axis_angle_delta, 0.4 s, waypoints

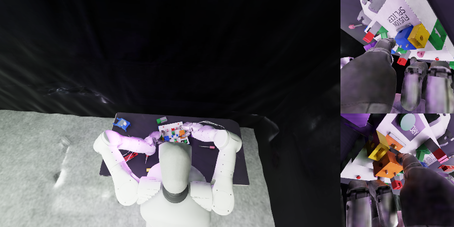R 506 -52 87, -10 24 -96, -95 -30 2, 38, tips -42 -71 201, -38 -118 199, -18 -75 99, 1 -78 91, 19 -87 80. L 440 96 104, 16 -48 -86, 95 32 0, 49, tips -48 68 199, -47 126 200, -17 75 101, 3 76 93, 21 82 84. Camera -86 36 1324, 53 2 -85, 8 -100 2

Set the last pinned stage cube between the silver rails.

right position: -0.6 -0.2 0.0; rotation: -0.37 -0.93 0.00 0.3; gripper: 3.3; thumb: 0.0 0.0 0.0; index: 0.0 0.0 0.0
left position: -0.1 0.1 0.1; rotation: 0.35 0.39 -0.85 0.2; gripper: 5.2; thumb: 0.0 0.0 0.0; index: 0.0 -0.1 0.0
